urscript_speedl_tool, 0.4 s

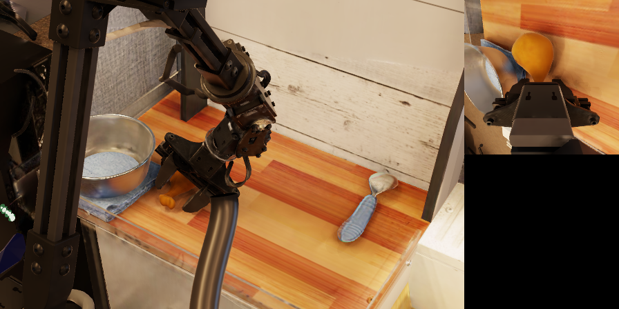R -56 529 594, -48 84 25, 75 54 -37, 34. Camera 551, 0 63 78, 100 0 0

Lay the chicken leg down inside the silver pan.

speedl(in_tool([0.008, 0.004, 0.010, -0.02, 0.02, -0.01]), a=5)
rq_move(164)
